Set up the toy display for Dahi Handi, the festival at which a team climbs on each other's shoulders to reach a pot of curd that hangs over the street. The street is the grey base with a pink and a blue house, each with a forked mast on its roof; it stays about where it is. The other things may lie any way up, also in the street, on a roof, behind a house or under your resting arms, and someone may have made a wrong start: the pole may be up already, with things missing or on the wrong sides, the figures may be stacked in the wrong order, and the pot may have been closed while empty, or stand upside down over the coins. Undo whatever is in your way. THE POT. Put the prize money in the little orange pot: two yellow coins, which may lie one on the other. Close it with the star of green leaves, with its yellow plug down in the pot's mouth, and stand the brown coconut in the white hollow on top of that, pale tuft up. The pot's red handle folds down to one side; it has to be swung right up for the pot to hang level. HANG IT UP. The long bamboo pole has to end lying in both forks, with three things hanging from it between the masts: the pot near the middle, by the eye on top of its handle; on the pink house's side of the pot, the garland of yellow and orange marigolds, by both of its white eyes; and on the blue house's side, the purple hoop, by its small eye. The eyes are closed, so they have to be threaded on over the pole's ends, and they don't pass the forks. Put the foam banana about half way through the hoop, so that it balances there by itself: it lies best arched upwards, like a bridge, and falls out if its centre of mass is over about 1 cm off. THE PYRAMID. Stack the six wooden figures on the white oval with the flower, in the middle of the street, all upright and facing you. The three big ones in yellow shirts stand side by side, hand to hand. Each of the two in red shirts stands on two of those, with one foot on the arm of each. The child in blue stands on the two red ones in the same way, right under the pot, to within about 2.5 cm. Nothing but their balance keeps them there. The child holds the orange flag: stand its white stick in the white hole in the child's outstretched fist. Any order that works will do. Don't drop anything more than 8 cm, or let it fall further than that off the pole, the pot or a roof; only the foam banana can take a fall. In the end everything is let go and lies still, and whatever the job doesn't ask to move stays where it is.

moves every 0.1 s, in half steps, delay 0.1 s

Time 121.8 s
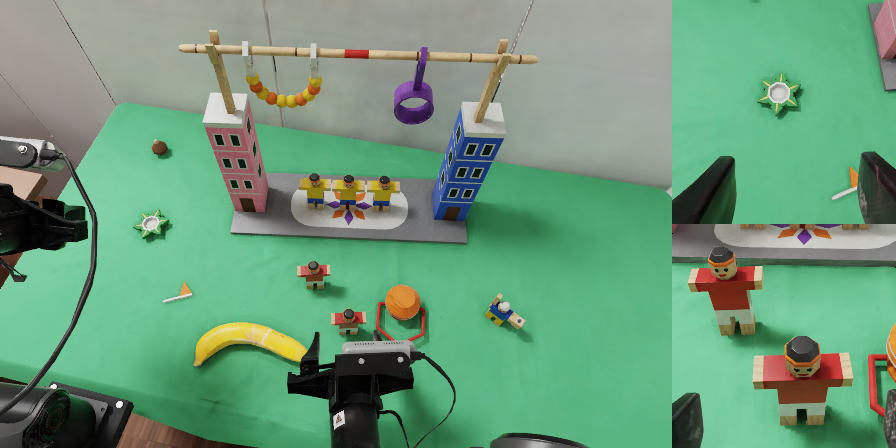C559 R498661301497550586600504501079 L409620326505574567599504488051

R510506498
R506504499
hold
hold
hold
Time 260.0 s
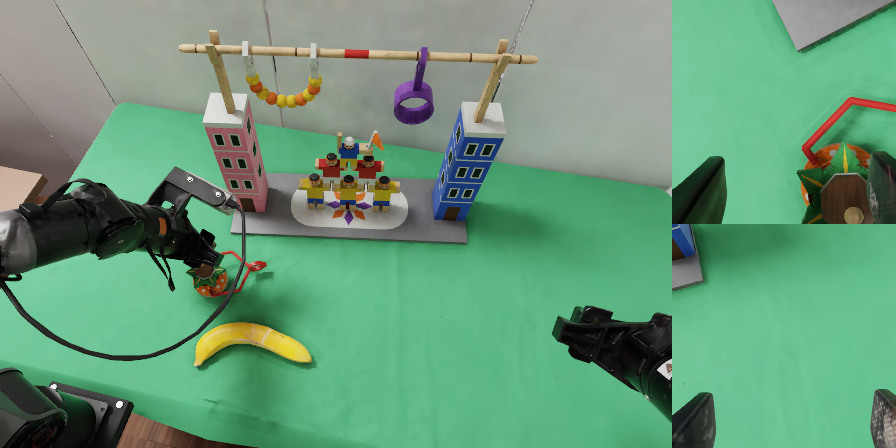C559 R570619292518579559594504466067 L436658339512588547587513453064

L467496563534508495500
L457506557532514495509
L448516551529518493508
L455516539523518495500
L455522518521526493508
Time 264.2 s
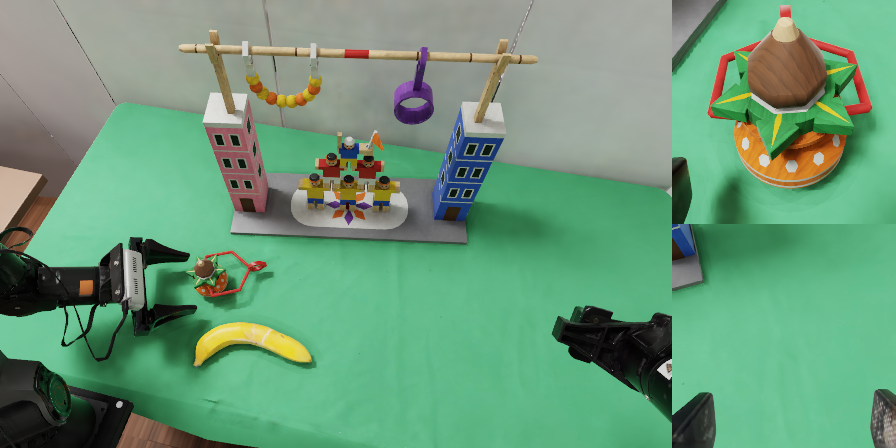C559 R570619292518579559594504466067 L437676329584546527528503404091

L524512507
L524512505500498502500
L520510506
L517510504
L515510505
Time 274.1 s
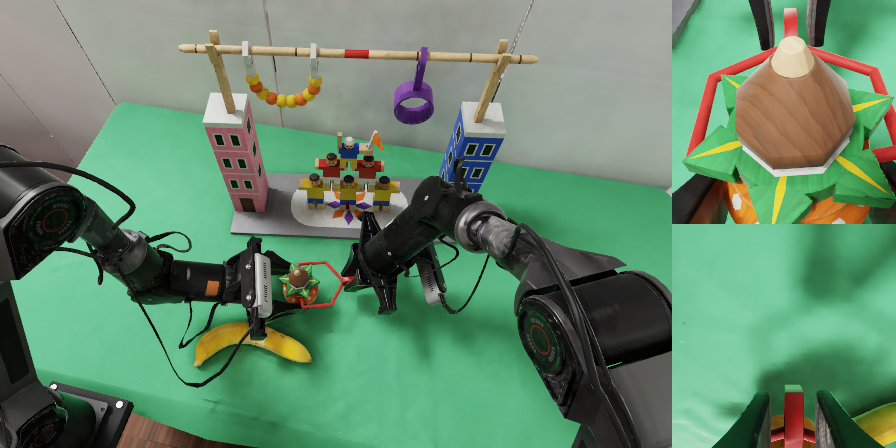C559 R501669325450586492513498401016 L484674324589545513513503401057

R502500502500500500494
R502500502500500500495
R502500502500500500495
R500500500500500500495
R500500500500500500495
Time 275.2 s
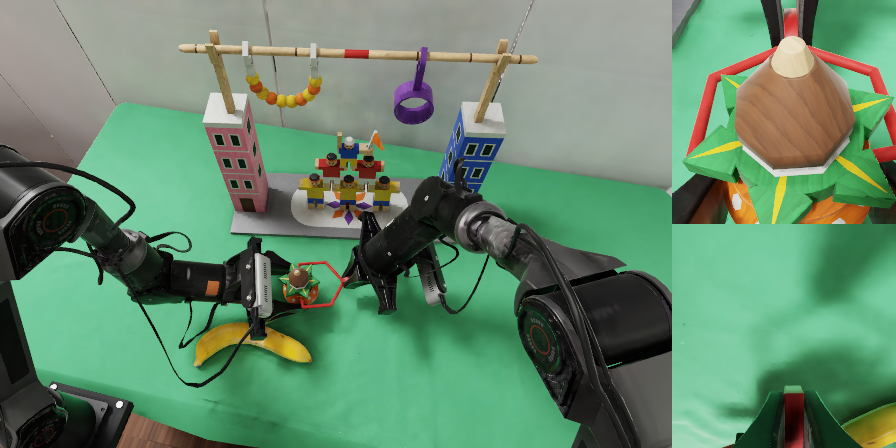C559 R501669325450586492512498401007 L484674324589545513513503401057

R500490500
R502480500
R500466500
R498450498
R491434498
R487424497 L496504499
R476422495 L496506499
R468422493 L496506499
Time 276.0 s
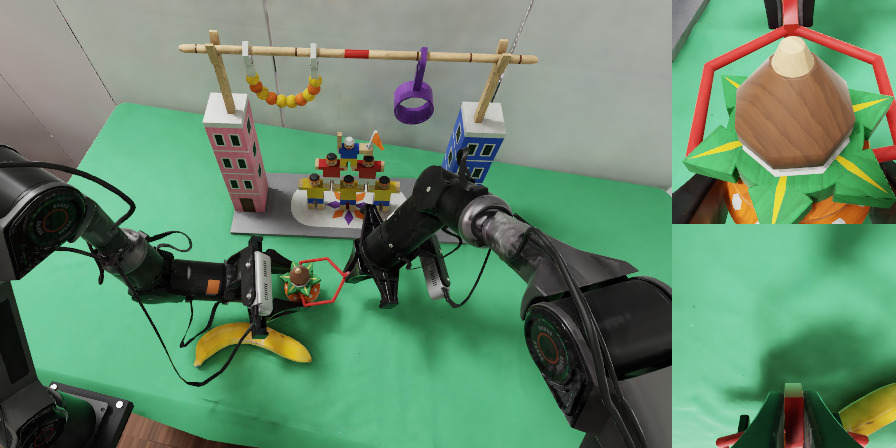C559 R501662325452587492511497401007 L484673324589543514514503401057

R459426491 L496506499
R455428490 L498504498
R448434487
R446438486
R439444485
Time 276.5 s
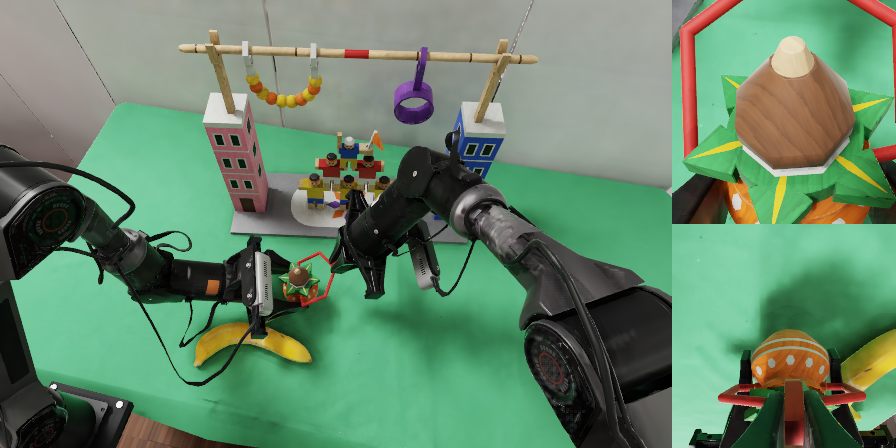C559 R494653325452587492511497401007 L483674324588545514514503401057

R437450483 L502496498
R437456485 L502496498
R439464485503498505500 L504496499
R446472486501498506500 L504494499
R448476487501498506500 L504494499
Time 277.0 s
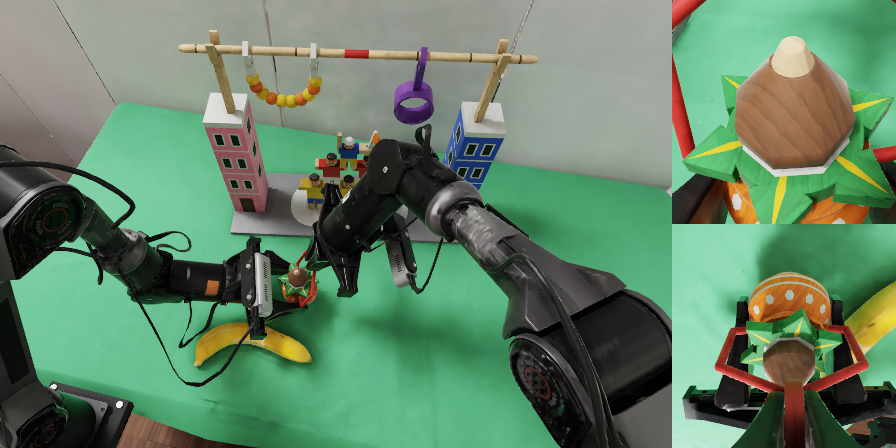C559 R486648323452588493511498401007 L483675324588545514514503401057

R450480489 L504496499
R448482489 L504494501
R457484489 L504494501
R467486491 L504496501
R474488492 L502496502
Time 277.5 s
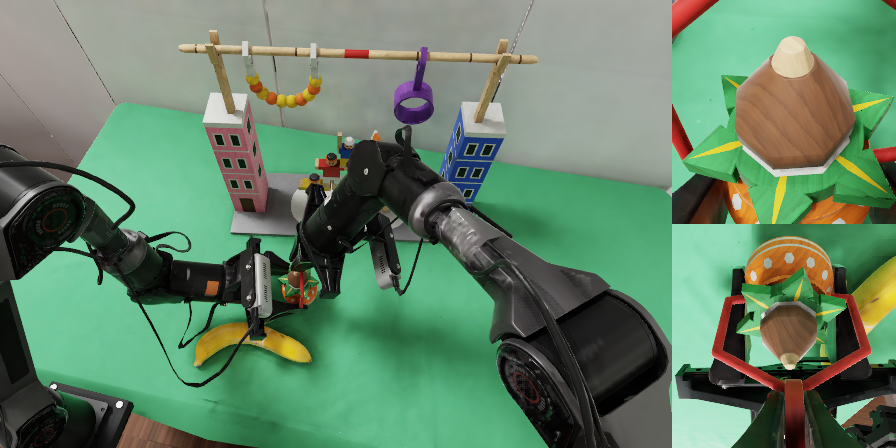C559 R481647322452588493511498401007 L483675324588546513513503401057

R476488493 L502496502
R478488493 L502496502
R478488493 L502496502
R480490492501498504524 L502496502
R484490493501498504524 L502496502
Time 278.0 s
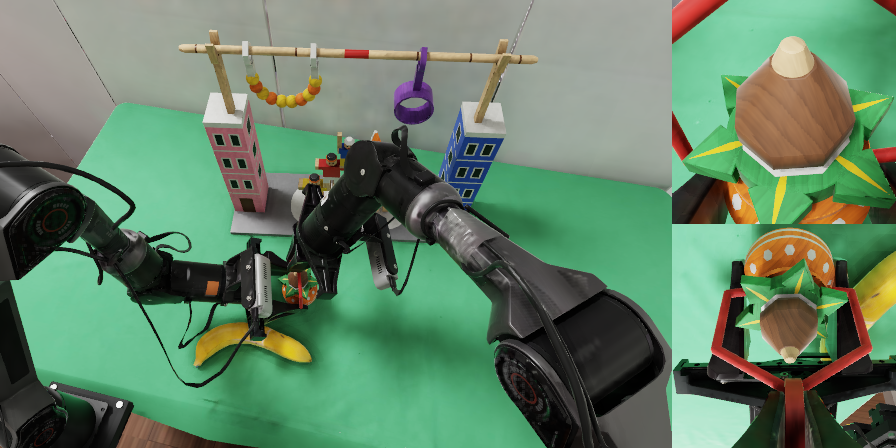C559 R479646321451587492512498401017 L483674324588545513513503401057

R496494499500500502513
R512500508 L496504501
R515502511 L496504501
R512502508 L496504501
R522484507 L496504501
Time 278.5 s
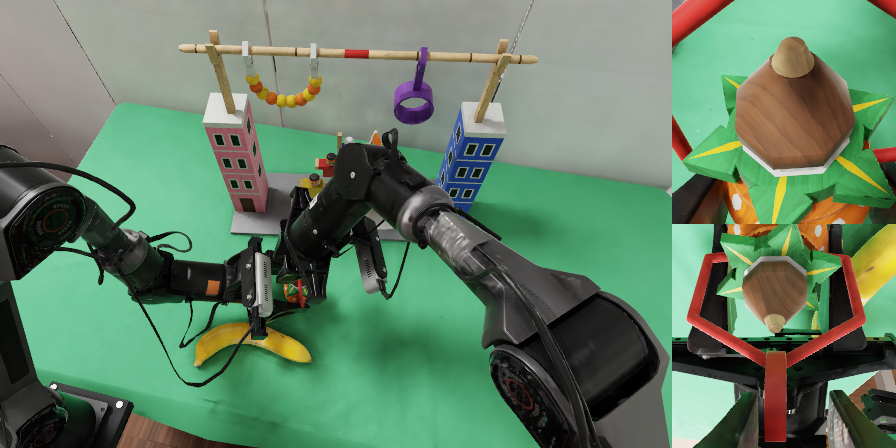C559 R477645320450586491513498401030 L484674324589544513513503401057

R530468508 L496502501
R535452509 L496502501
R535444502
R524462497
R513480493
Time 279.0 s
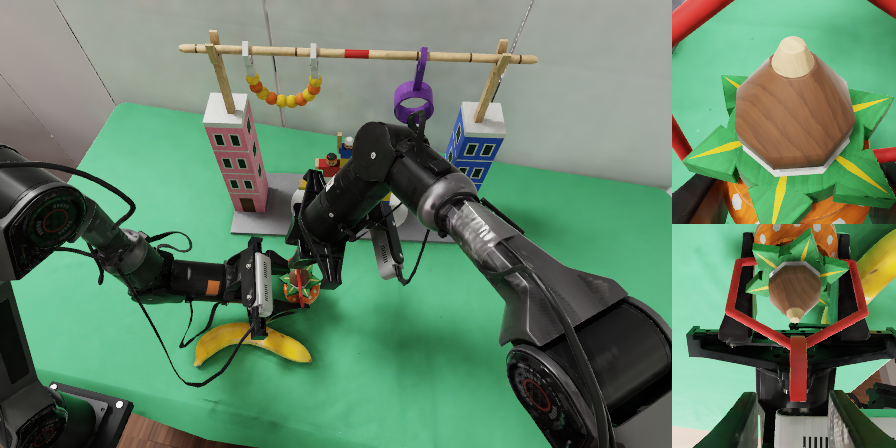C559 R482637323449586494513500401030 L484674324589544513513503401057

R506494492
R505498493
R503498495
R503498495
R503498495
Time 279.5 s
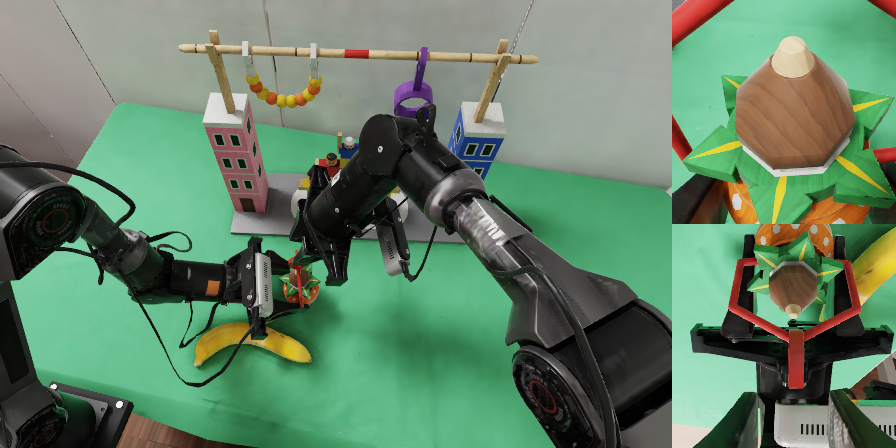C559 R483637323450586493513500401030 L484674324589544513513503401057

hold
hold
hold
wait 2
R512486499509494496500 L484498512500484502490
R526472498519486492500 L466494522498468502490
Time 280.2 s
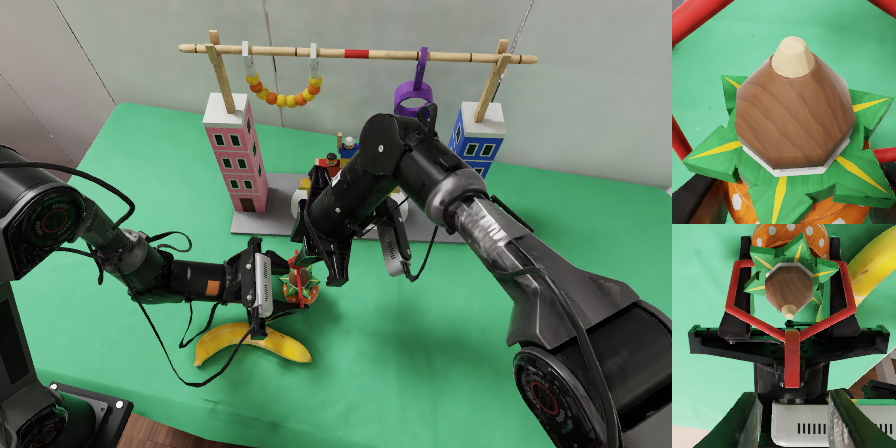C559 R483636323450587494513500401030 L483674323588545514514503401057

R546468494526478486500 L454494533498456502490
R559472489531472483500 L450496540498450502490
R574482481530470479500 L450494544500450500490
R583490477528470477500 L452492542500452498490
R564496484519478483500 L468490532502464498490
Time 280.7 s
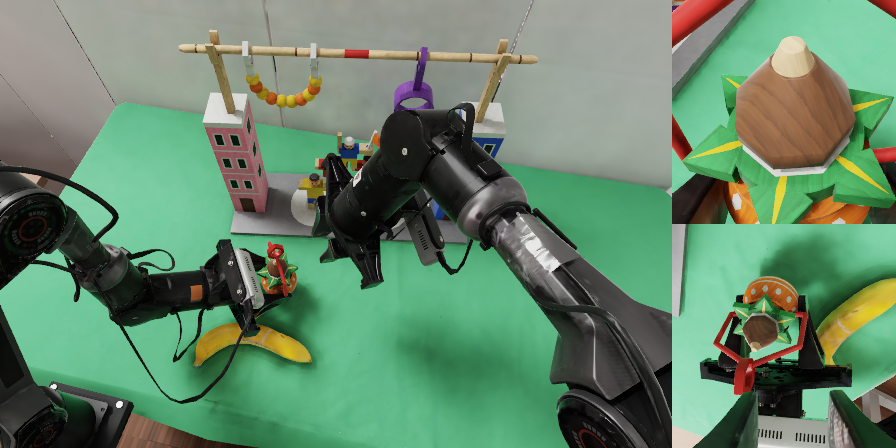C559 R495629320460592504530517406030 L471674329578549540544502410057

R564498486519480483500 L470490529502468498490
R572500482518478482500 L465490528502466500490
R567500481518480482500 L467492526502468500490
R574500481518478482500 L463492527504466499490
R578500481518478482500 L461492529503466497490
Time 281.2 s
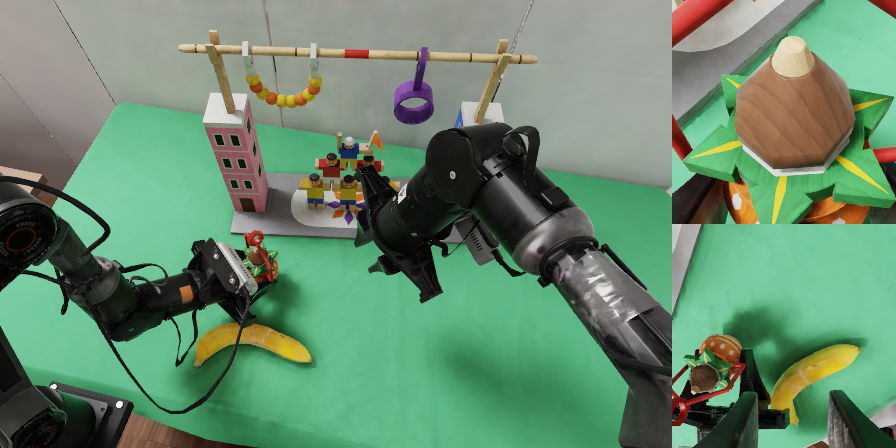C559 R509627316470595511544524413030 L463674334566551555563503422057

R574500481518478482500 L463492527503468497490
R576500481520478481500 L461492527503466497490
R578500482520478479500 L457492528504464499490
R573500486520480481500 L459492528503466497490
R575498485522478481500 L457490526503464497490
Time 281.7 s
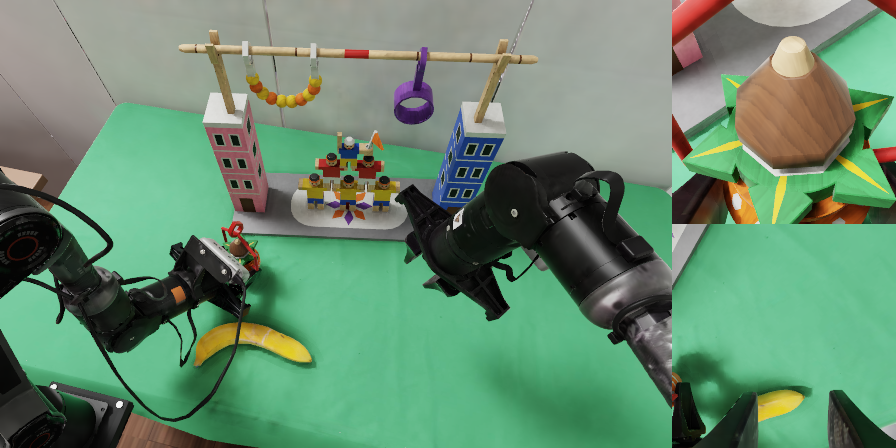C559 R525625310480596518558527423030 L454674338551552569579505438057

R578498482522478479500 L454490525503462497490
R571498486520478481500 L456492522503464497490
R572498484520478479500 L452492523503462497490
R576498483521476477500 L450492524503462497490
R566498485520480479500 L455492520503466497490
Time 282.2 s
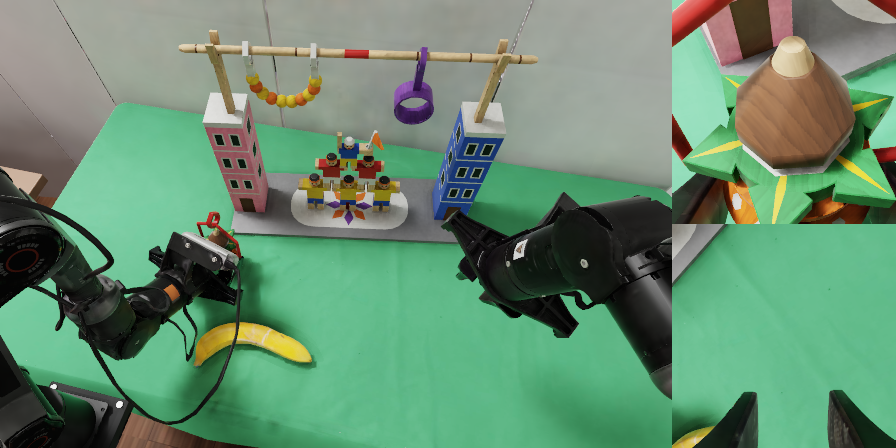C559 R540624305489595529571528435030 L445674342533551579591506459057

R568496483521478477500 L453494519503464497490
R571494480523478472500 L449494520504460499490
R560496484519480477500 L456496516504466499490
R562494484519480473500 L453496517504462499490
R567492481522478470500 L449498518503458497490
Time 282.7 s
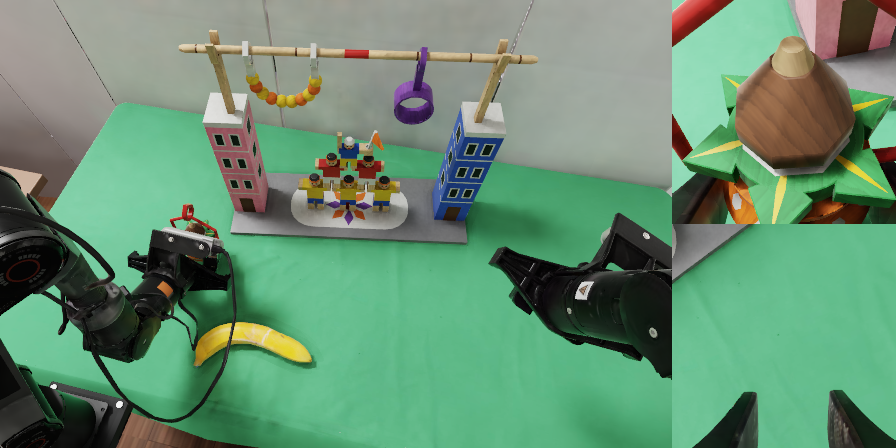C559 R554622300499592540581524447030 L435673344513550586598507481057

R550494487517482476500 L462500515502466498490
R552494484518482471500 L458504512502464498490
R557492481519482467500 L455506510502460500490
R562488476522480460500 L449506509504452499490
R562484476523478458500 L446506508504448499490
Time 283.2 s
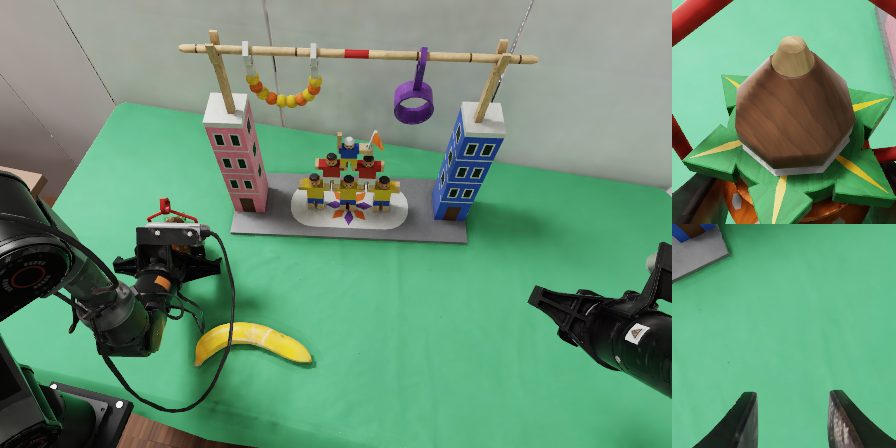C559 R565620293511585551590513459030 L426672347490547588600506508057

R540488487518484469500 L452508505502448500490
R518494500511488483500 L457510501502450500490
R502498510505494495500 L465510500502450500490
R500500510503496497500 L471510498502450500490
R500500510 L481518496502462502490
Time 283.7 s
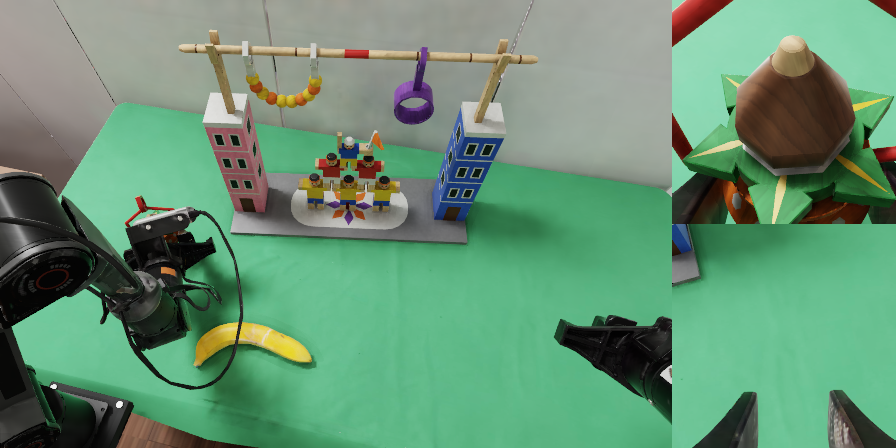C559 R570618290519579558593504465030 L417673347461545581591503542057

R500500510 L488528494500472502490
R500500510 L495530495500484502490
R499500506 L498524498500492500490
R499502504 L498520498
R498504502 L498520498
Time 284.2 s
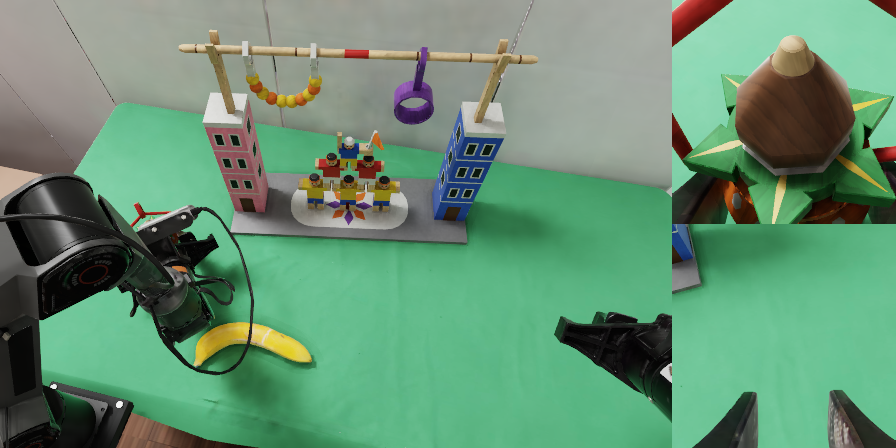C559 R571618291519578560594504465030 L416677346452545575585505552057

L500520500
L500520502
L503516503
L503510503
L503504503
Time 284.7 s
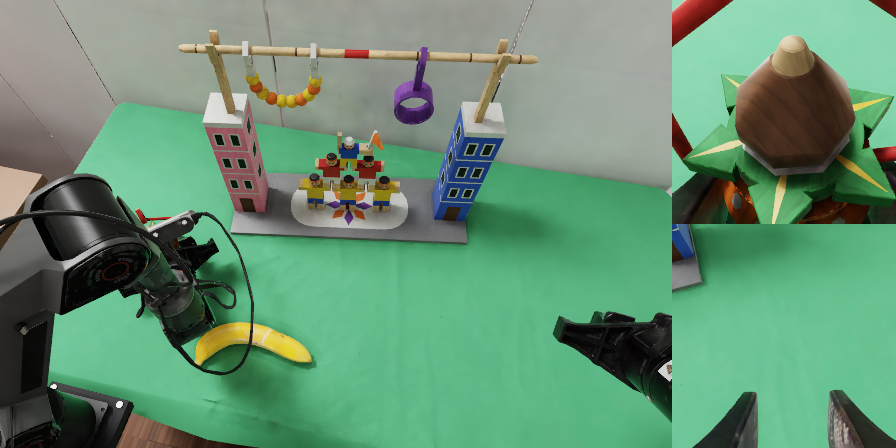C559 R571618292519578559594504466030 L415680346451545575585505552057

hold
hold
hold
hold
hold
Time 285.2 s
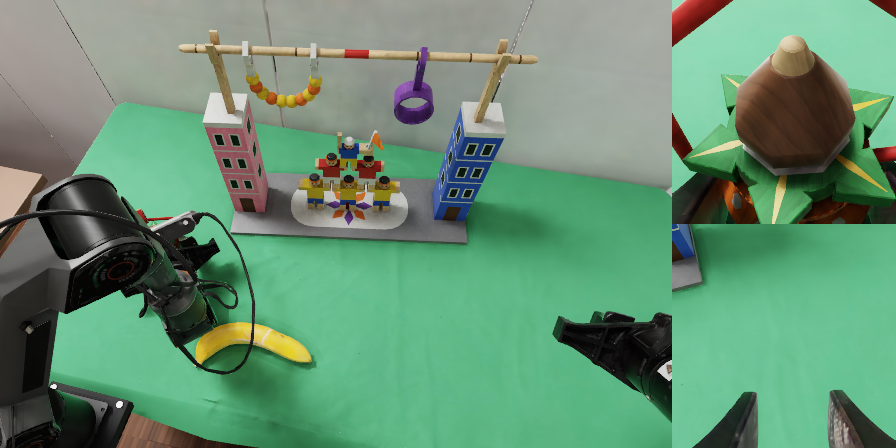C559 R570618292519578559594504466030 L416681346451545575585504553057

hold
hold
L500500500500500500525
L500500500500500500525
L500500500500500500521
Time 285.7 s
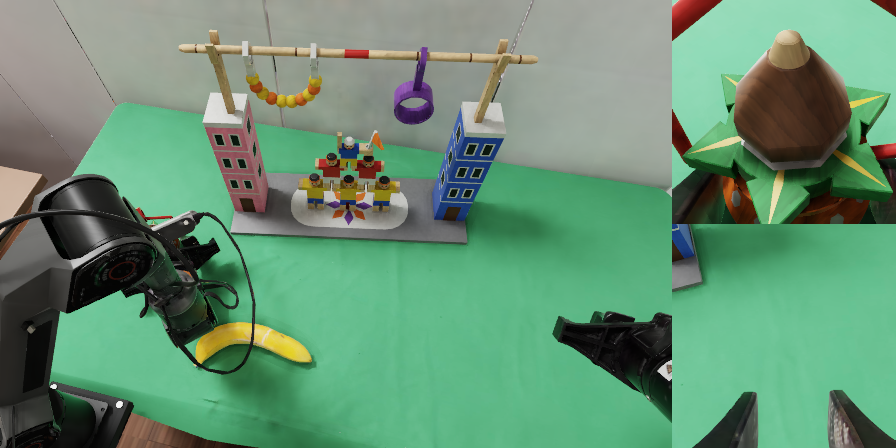C559 R570618292519578559594504466030 L416681346451544575585504553078

hold
hold
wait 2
L509492484
L520484469
L523476458
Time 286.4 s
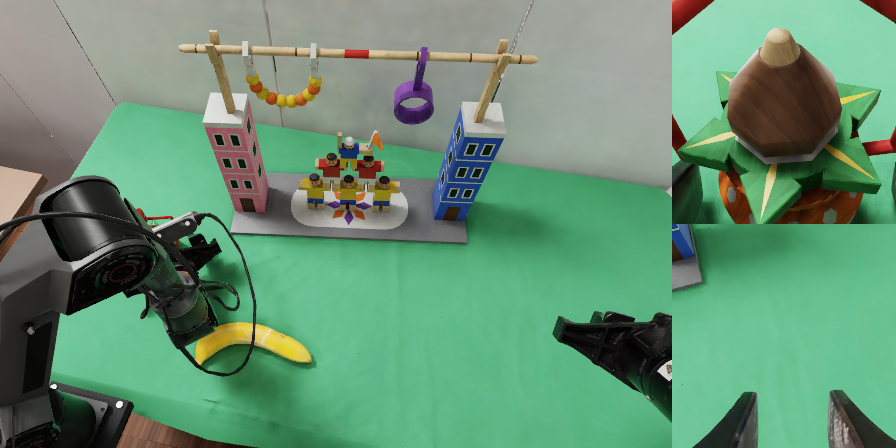C559 R570618292519578559594504466030 L418680345452544576586504552081

L522470452
L520470450
L518470451
L516468460499500486494
L513466468504504472494
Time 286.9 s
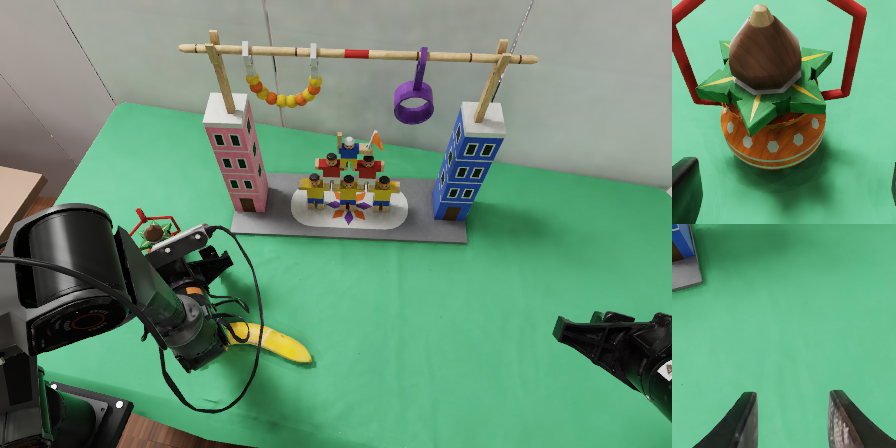C559 R570618292519578559594504466030 L425674337455545577586501550079

L516462478506506462490
L522462487507508457493
L527456500508510455491
L531452509510512455494
L531448518510512455490
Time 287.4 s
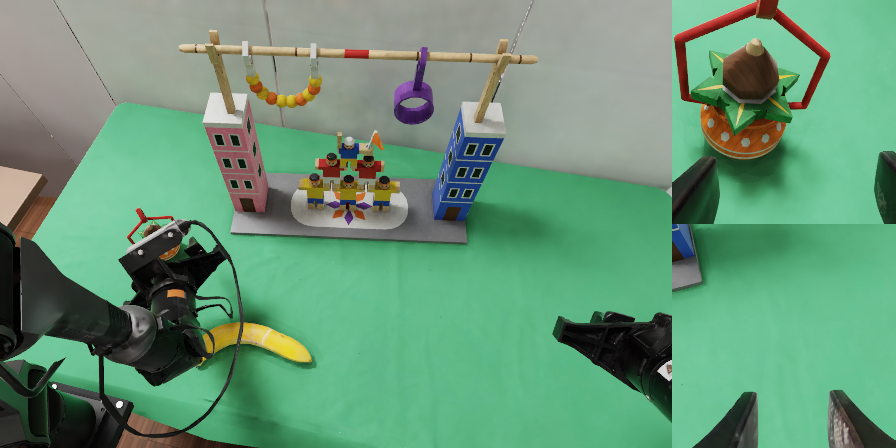C559 R570618292519578559594504466030 L430664336472549583585472545064

L530446524511512457493
L529442530511512457491
L528438535513512458493
L527436537513512458490
L527432537513512458493
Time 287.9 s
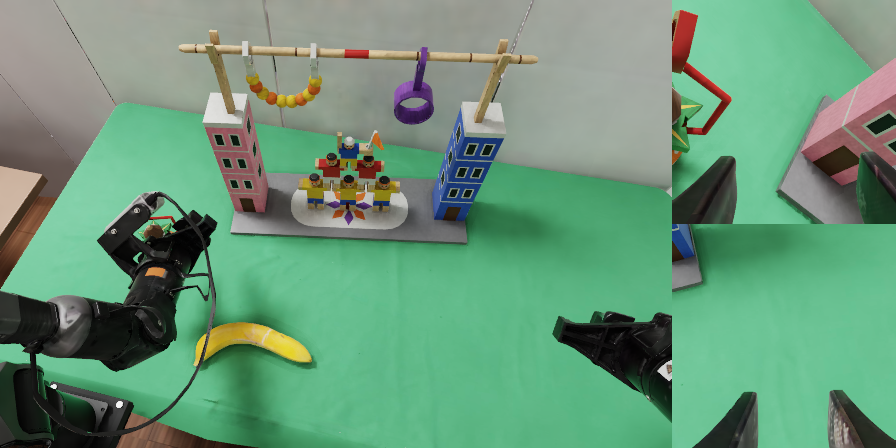C559 R570618292519578559594504466030 L438651343493545589574442535047

L527428537513514458491
L527424539515514458493
L529418539515514458495
L529412539517514455500
L526408535515514456500
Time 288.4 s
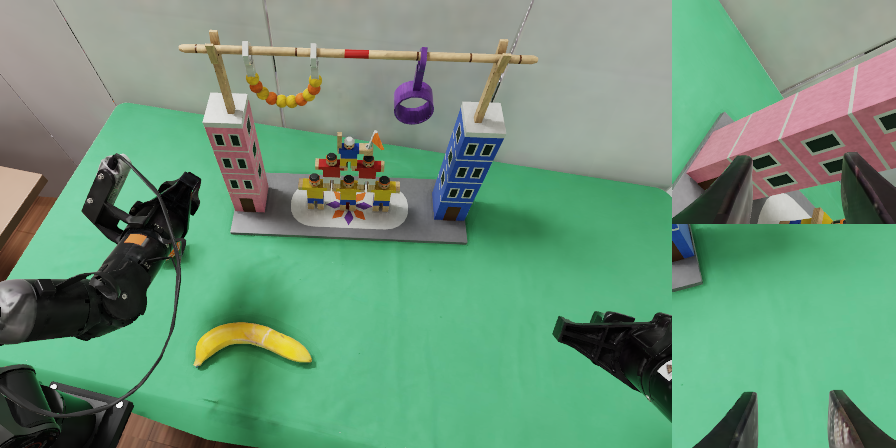C559 R570618292519578559594504466030 L444635352511534593555419523037

L524404534515514458500
L521398530515514458500
L521394528515514458500
L516390527513514458500
L514388526513514458500
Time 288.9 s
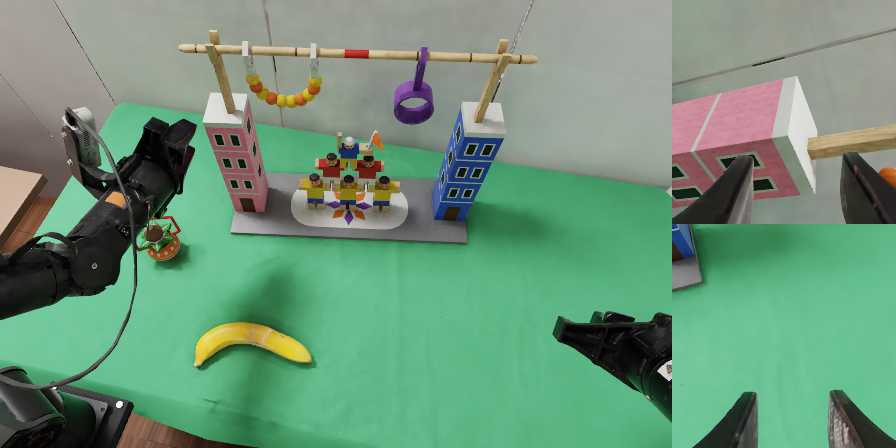C559 R570618292519578559594504466030 L449614360527517595527404510037

L511384522513512458500
L508380519513512458500
L505418511508508472500
L501458504503506487500
L498486498
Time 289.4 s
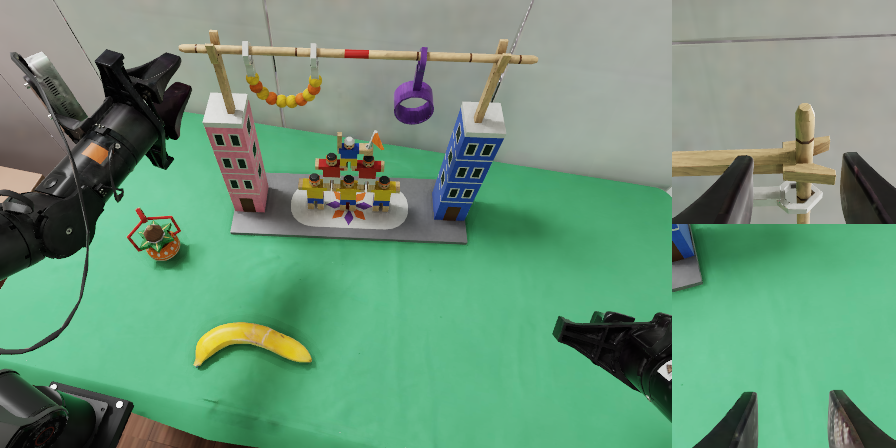C559 R570618292519578559594504466030 L452594364535502594501400502037

L498494498
L496492499
L496492499
L496494499
L498496498
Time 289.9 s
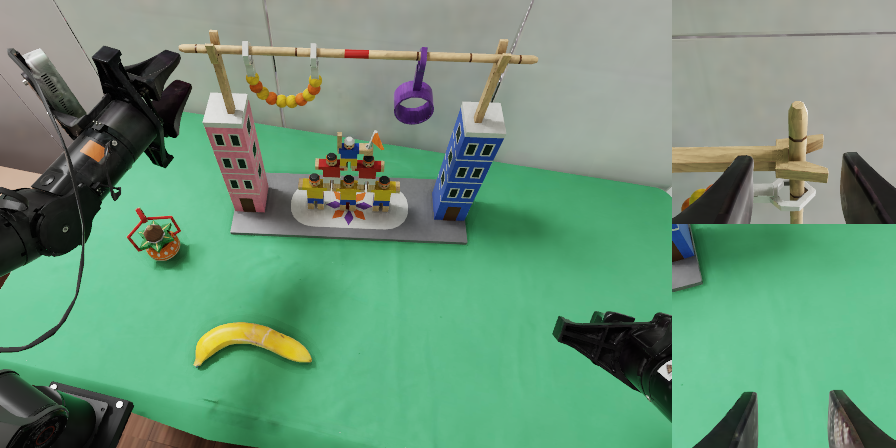C559 R570618292519578559594504466030 L452594364536503593502400502037

hold
hold
hold
hold
L505498515
L511494530
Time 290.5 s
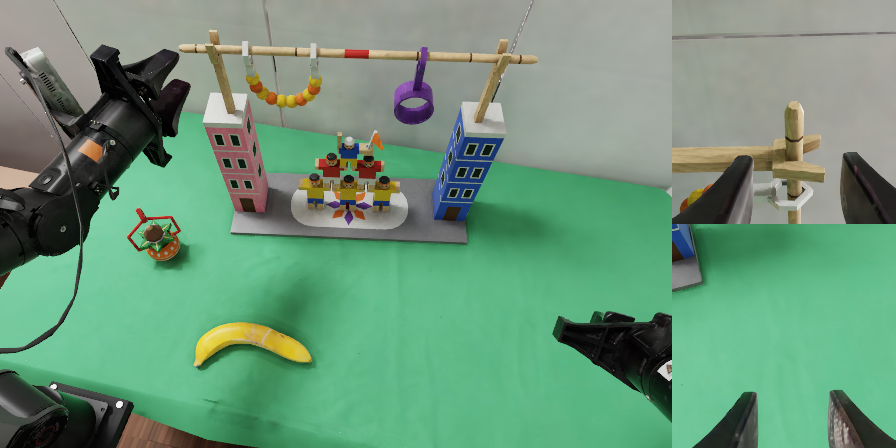C559 R570618292519578559594504466030 L452593364536502593502400502037

L515498540
L517506539
L513512530
L512510524
L509508523
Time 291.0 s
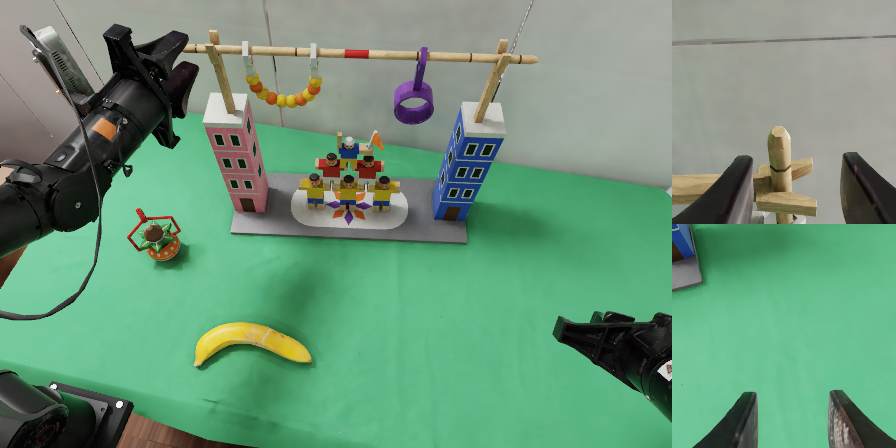C559 R570618292519578559594504466030 L454592370536502593503400501037

L509506523
L508506517
L508508517
L508510517
L506510517
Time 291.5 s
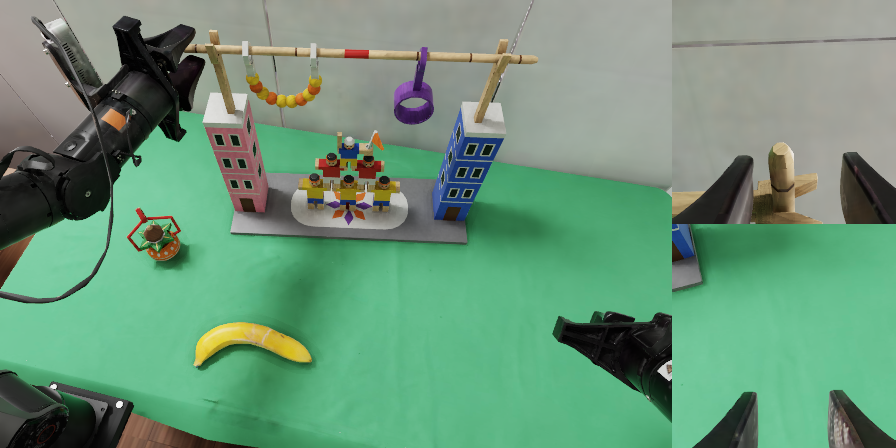C559 R570618292519578559594504466030 L456592373536503593503400502037

L505508513
L502506508
L501504506
L501502504
L501502504
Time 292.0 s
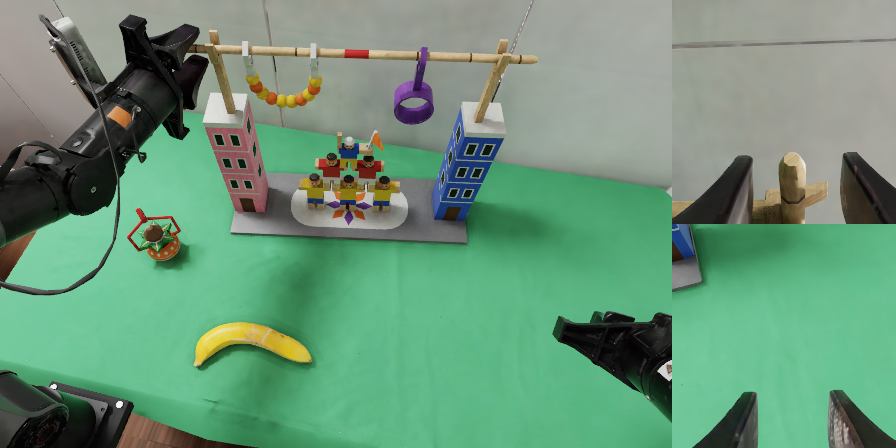C559 R570618292519578559594504466030 L456593374536503593503400502037

L501502504
L501502504502498498464
L500500502502498500464
L500500502500498500480
L500502500500500500491
L500502500500500500491
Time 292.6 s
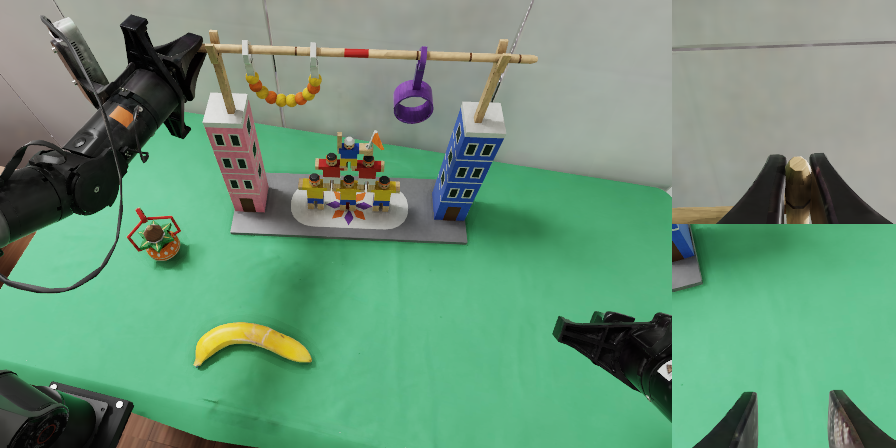C559 R570618292519578559594504466030 L456593375535503594503400502010

L500500500500500500491
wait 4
L500492500
L500484500
L500476500500500498491
L500472498
L500466498
L499458496501500496491
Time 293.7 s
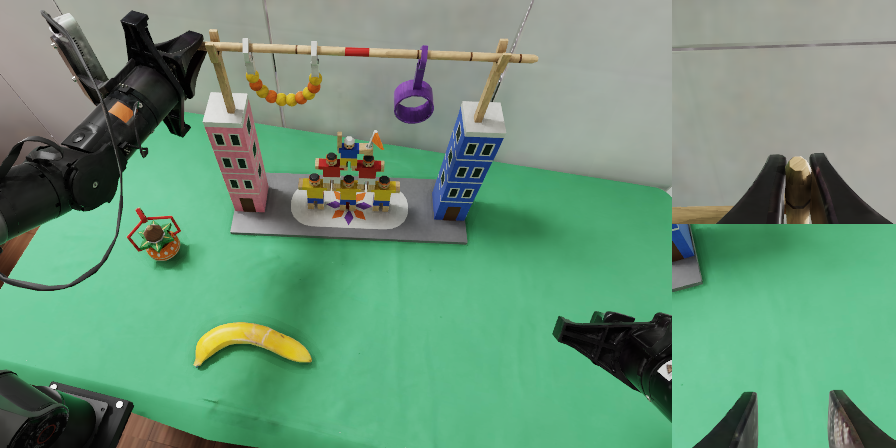C559 R570618292519578559594504466030 L456593375535505593504400504010

L497452497503500493491
L497448497504500491491
L497446497506500490491
L497454495502500491491
L497468495501500494491
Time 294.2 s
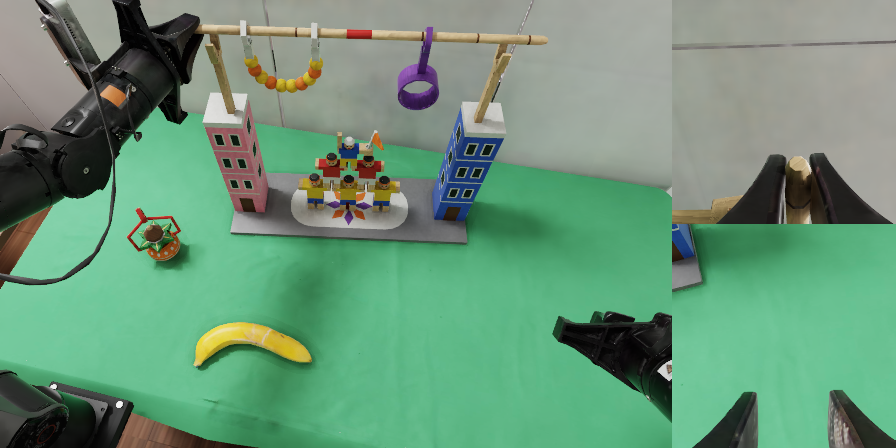C559 R570618292519578559594504466030 L457586376536503593502400502010

L497478495
L499484494
L499486494
L497486495
L497486495
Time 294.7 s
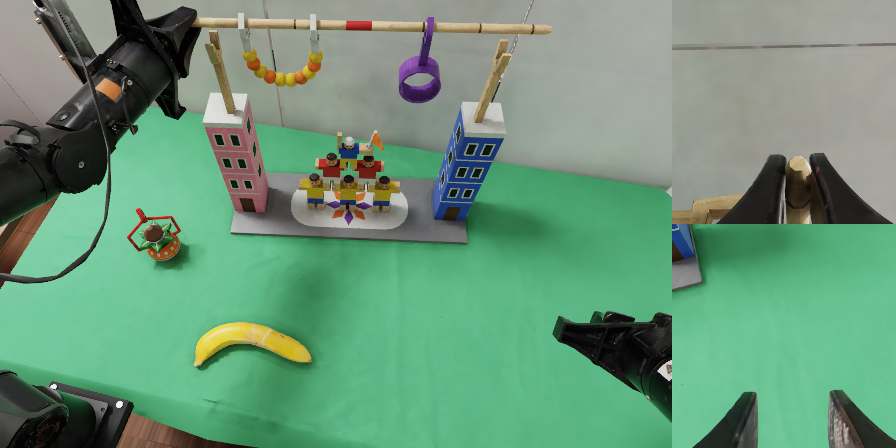C559 R570618292519578559594504466030 L456584376535502594501400502010

L499490496
L500496498
hold
hold
hold
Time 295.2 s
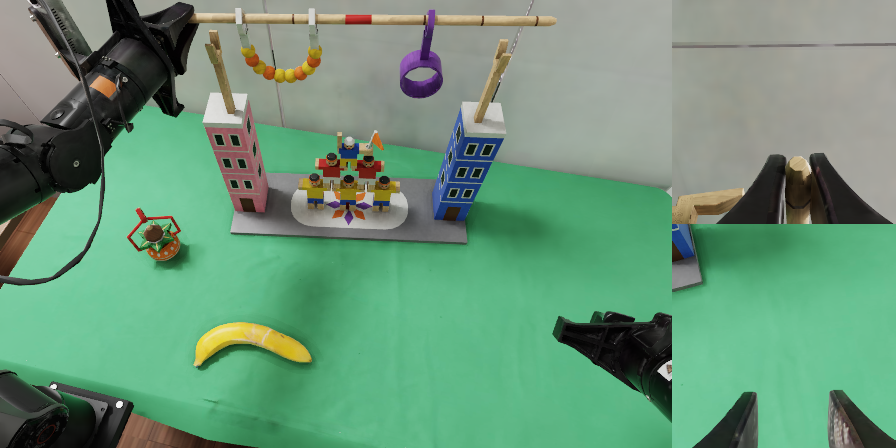C559 R570618292519578559594504466030 L456583375535502593500400502010

hold
hold
L510500490
L518500480
L518502463
L512506452
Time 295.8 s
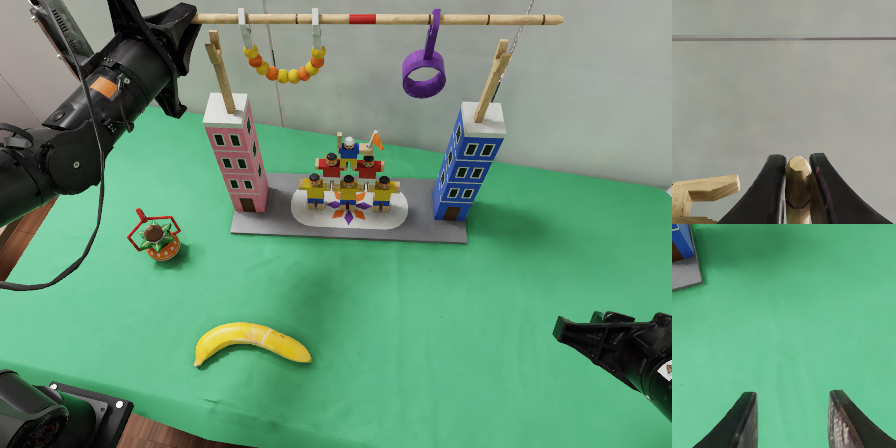C559 R570618292519578559594504466030 L458582372536502593499400502010

L502506444
L497504441
L495504440
L493508440
L491518461500500502491
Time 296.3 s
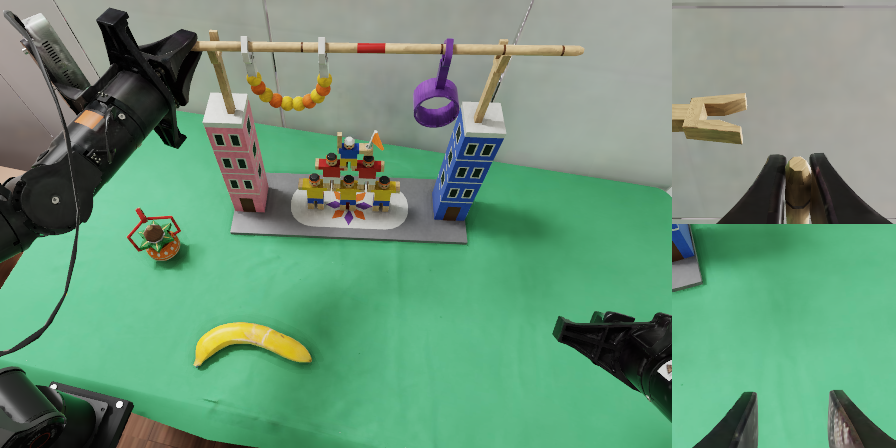C559 R570618292519578559594504466030 L459582359537501593499400502010

L489526480500504502491
L495528495500506502491
L498526500501506504491
L501526504501508504491
L501528506499508504491
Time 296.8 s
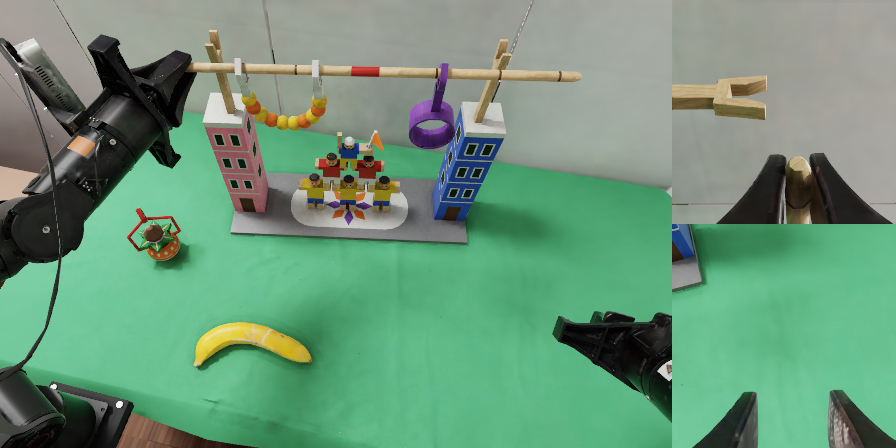C559 R570618292519578559594504466030 L457586357539500592499400501010

L504532507499508504491
L506536509497508507491
L507540511497508507491
L505538513499508504491
L503536514499508504491
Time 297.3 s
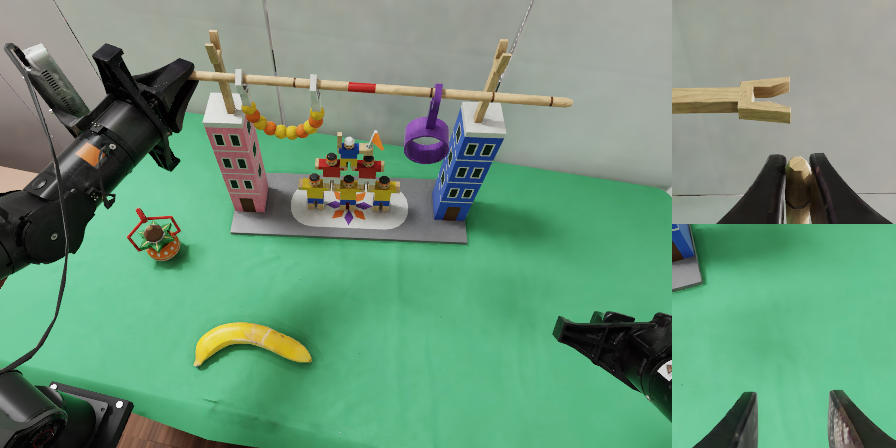C559 R570618292519578559594504466030 L458590358544502590500400502010

L503532512501508504491
L504526509500508502492
L504524507500508502492
L504524507500506502491
L504526509500506502492
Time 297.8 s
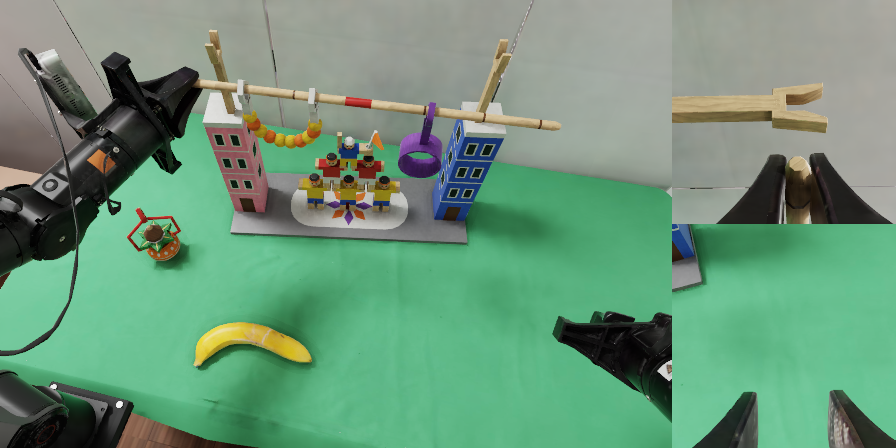C559 R570618292519578559594504466030 L457594360548502588502400502010

L504526509500506502491
L503520505
L505514503
L504512501
L502510502
